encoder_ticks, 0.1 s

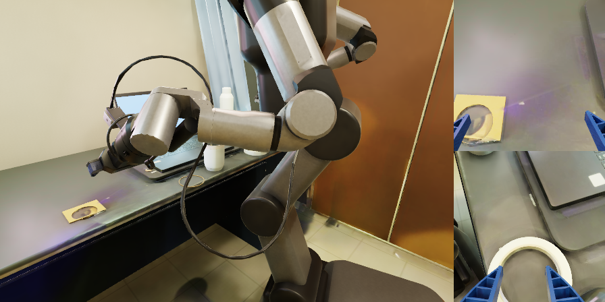R joints 50 -48 -4 -128 100 -40 20, 144 -250 82, 40 50 -77, 79 -61 1, 38. L joints 23 10 23 -121 -124 -54 -44, 336 317 114, 78 -22 -58, -25 -97 3, 102. Camera -188 720 378, 42 -84 -35, -90 -44 0
2611,1508,2008,593,3191,1591,2274,38,2305,2158,2311,673,639,1430,1552,102

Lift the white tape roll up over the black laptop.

2621,1507,2028,596,3200,1589,2246,38,2305,2158,2311,673,639,1430,1552,102
